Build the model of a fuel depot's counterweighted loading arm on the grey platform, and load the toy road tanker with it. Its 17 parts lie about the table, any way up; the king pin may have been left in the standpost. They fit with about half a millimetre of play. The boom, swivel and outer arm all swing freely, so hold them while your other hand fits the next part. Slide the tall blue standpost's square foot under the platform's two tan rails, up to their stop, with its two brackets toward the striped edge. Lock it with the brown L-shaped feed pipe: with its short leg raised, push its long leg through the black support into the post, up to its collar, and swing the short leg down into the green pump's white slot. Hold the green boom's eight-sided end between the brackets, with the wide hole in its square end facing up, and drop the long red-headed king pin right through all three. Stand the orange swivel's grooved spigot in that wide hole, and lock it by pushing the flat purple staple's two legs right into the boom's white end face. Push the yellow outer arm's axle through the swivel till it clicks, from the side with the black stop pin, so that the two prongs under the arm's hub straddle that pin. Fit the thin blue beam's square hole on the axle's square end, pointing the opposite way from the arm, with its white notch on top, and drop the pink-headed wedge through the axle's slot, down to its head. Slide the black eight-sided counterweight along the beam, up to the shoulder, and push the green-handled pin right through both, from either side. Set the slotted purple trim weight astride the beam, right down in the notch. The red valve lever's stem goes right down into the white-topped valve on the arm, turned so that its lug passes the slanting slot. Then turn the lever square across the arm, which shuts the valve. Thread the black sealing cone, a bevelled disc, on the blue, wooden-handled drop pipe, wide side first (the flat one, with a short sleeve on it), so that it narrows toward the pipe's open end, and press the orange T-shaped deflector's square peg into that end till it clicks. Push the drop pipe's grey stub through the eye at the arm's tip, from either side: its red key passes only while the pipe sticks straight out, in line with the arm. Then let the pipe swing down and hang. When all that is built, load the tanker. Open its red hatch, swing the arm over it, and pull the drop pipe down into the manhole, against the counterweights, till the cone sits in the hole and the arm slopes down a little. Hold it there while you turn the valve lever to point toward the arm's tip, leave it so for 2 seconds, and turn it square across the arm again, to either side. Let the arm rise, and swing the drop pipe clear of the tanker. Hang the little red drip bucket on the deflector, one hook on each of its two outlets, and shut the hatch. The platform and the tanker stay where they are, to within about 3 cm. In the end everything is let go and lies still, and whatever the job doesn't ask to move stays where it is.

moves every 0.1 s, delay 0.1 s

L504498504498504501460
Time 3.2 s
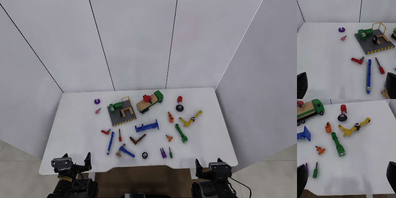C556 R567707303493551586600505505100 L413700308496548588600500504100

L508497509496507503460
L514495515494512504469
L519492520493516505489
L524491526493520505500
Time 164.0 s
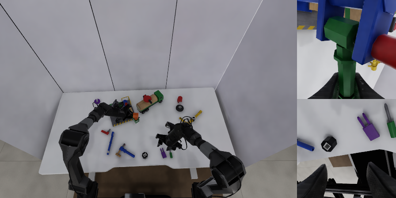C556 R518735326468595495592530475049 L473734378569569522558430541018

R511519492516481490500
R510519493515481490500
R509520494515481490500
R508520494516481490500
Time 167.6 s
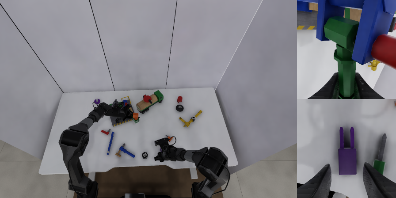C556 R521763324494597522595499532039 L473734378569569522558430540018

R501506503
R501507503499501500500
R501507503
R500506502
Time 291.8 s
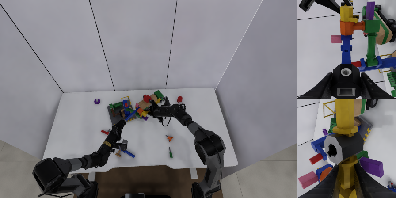C556 R494722378432563538541575447016 L461712355541513590485599493034

L505500506
L505500506
L504501505499500500490
L503503505498499501490
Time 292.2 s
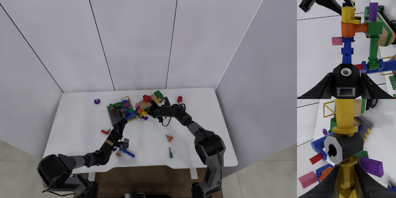C556 R494722379432563538540575447016 L463712357541511591487599494034

L504503506497499502490
L505504507497499502490
R499500498 L505505507497500502490
L504505506
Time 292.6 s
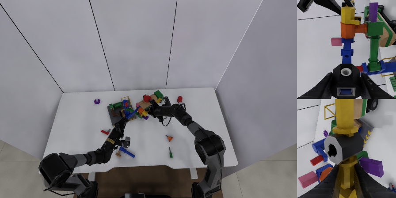C556 R495722379433563539540575447016 L464712359540512591486599493034

L505505506
L505505505
L505504505
L505504505
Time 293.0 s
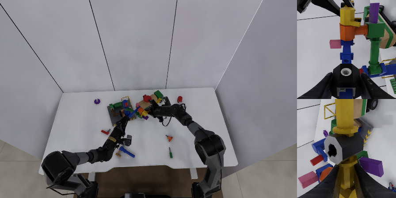C556 R495722379433563538540575447016 L466713361540513591486599492034

L505504505
L505504505
L505504506
L505504505
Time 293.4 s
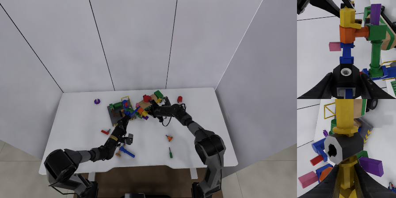C556 R495722379433563538540575447016 L467713363540513591486599492034

L505504505
L505505505
L505504505
L505504505
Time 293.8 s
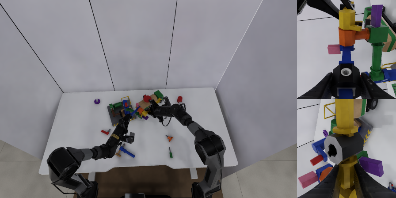C556 R495722379433563538540575447016 L469714365540513591485599492034

L505504505
L504504504
L504504503
L502503502
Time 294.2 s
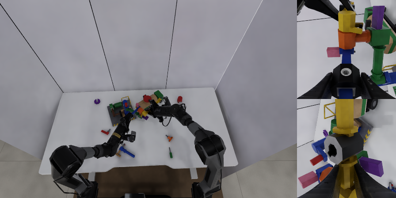C556 R495722379433563538540575447016 L470714367540513591485599492034

L501503501
L500503500
L501503499
L501503499
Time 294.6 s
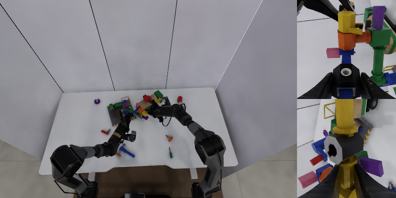C556 R495722379433563538540575447016 L471714367540514591485599492034

L501503499
L501503499
L500503499
L500502500
L500502500
L500502499
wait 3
L500500500
L500499500500500500490
L500499500500500500516
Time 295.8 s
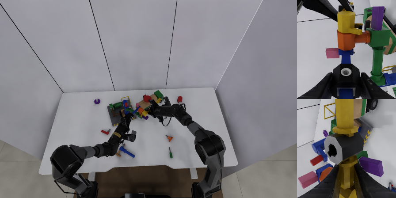C556 R495722379433563538540575447016 L471714367540514591485598491034

L500499500501500500516
L500499500501500500513
hold
hold
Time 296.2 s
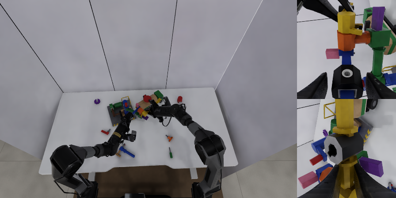C556 R495722379433563538541575448016 L471714367540514590485598491048

hold
hold
hold
hold
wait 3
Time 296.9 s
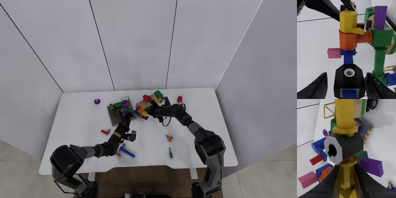C556 R495722379433563538541575447016 L471714368540513591485599492048

hold
L496500490
L493499481
L498500476497502500500
L504500477496503500500
L519506486493506501500
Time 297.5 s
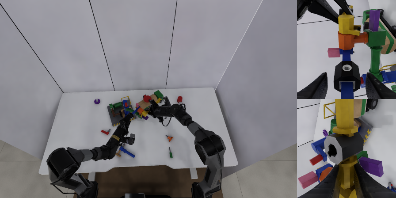C556 R495722379433563538541575447016 L470714362542514590485598492048

L532512492490509502500
L531512496491509502500
L536513497490510503500
L540516495490512504500
